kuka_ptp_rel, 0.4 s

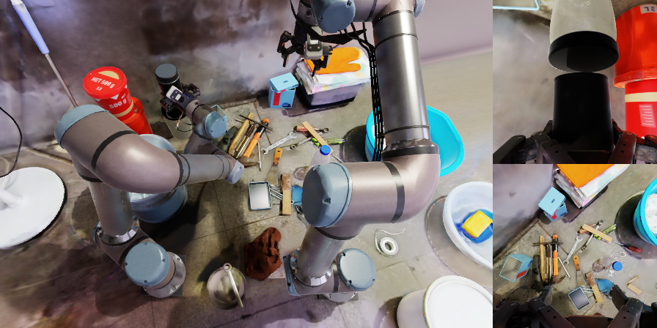R joints 94 -79 57 -68 -90 211, 531 -131 478, 1 0 -100, -44 -90 0, 87. L joints 54 -72 124 -184 -18 -46, 630 321 280, 73 65 -21, -66 75 0, 78. Camera -146 29 1061, 50 -1 -86, 2 -100 2

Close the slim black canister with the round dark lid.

R: GRIP(87.6)
L: PTP_REL {A1 -0.13, A2 0.31, A3 0.12, A4 -1.29, A5 0.19, A6 0.88}
L: GRIP(37.2)
